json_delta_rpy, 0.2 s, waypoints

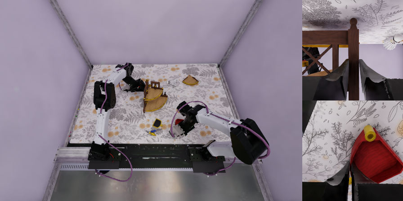R 152 -192 21, -15 20 -97, 82 57 -1, 4. L 431 65 80, -14 -63 -77, 98 -20 -1, 18. Camera -121 10 858, 51 2 -86, 1 -100 -2

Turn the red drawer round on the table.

{"right": {"position": {"x": -3.6, "y": -0.8, "z": 0.2}, "rotation": {"roll": 0.2, "pitch": 0.5, "yaw": 0.3}, "grip": 0.00}, "left": {"position": {"x": 0.1, "y": 0.0, "z": 0.0}, "rotation": {"roll": 0.0, "pitch": 0.0, "yaw": 0.1}, "grip": 0.00}}
